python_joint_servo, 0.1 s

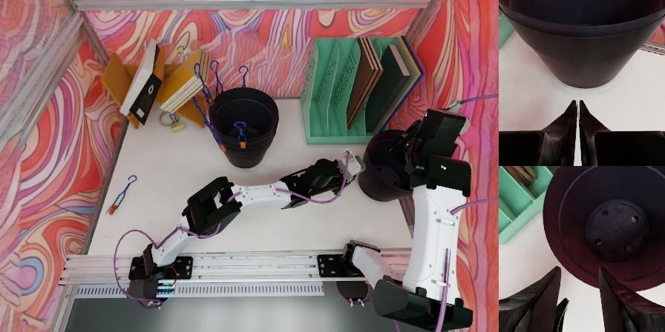R joints -16 59 75 -53 14 24, 257 -409 294, 68 -46 -57, -65 -73 -19, 35. L joints -68 134 101 23 1 1, 248 -321 147, 34 -92 -17, -94 -35 -2, 3. Camera -111 15 849, 50 0 -86, -1 -100 -1
right.servo_j([-0.287, 1.023, 1.316, -0.926, 0.245, 0.420])
right.gripper.move(0.035)
left.servo_j([-1.185, 2.333, 1.759, 0.406, 0.026, 0.024])
left.gripper.move(0.003)

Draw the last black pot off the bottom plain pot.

right.servo_j([-0.441, 0.977, 1.262, -0.846, 0.263, 0.409])
right.gripper.move(0.036)
left.servo_j([-1.199, 2.409, 1.914, 0.334, 0.014, 0.008])
left.gripper.move(0.002)
